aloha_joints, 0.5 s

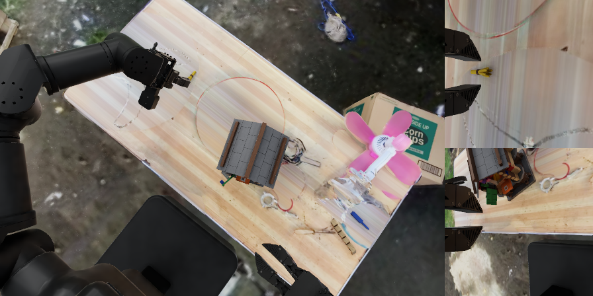R joints -77 -88 52 -142 118 -57 -56, 297 -176 304, 4 61 -79, -100 6 0, 22. L joints -108 48 -128 -72 -46 -39 -29, 580 370 75, 41 2 -91, -7 100 0, 38. Camera 342 -12 985, 14 11 -98, 62 -78 0
[-1.877, 0.843, -2.232, -1.259, -0.798, -0.683, -0.503, 0.35, -1.347, -1.536, 0.901, -2.473, 2.057, -0.995, -0.971, 0.20]

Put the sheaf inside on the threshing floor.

[-1.856, 0.820, -2.234, -1.225, -0.805, -0.675, -0.482, 0.37, -1.347, -1.536, 0.901, -2.473, 2.057, -0.995, -0.971, 0.21]
